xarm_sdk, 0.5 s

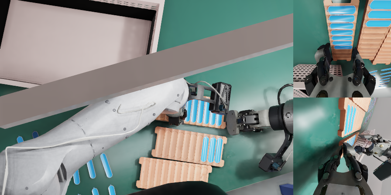R 275 -239 21, 13 80 -58, 9 58 81, 0. L 339 -136 35, -8 -21 -97, -93 36 0, 63. Camera 205 -17 1186, 15 -4 -99, -23 -97 0
right.set_servo_cartesian([275.3, -239.2, 21.0, 125.8, 0.0, 170.8])
right.set_gripper_position(0)
left.set_servo_cartesian([339.0, -136.5, 34.8, 179.8, -13.2, -110.9])
left.set_gripper_position(443)

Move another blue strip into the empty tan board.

right.set_servo_cartesian([275.5, -239.3, 21.1, 125.7, 0.0, 170.8])
left.set_servo_cartesian([336.5, -135.9, 25.8, 180.1, -13.0, -111.0])
left.set_gripper_position(439)
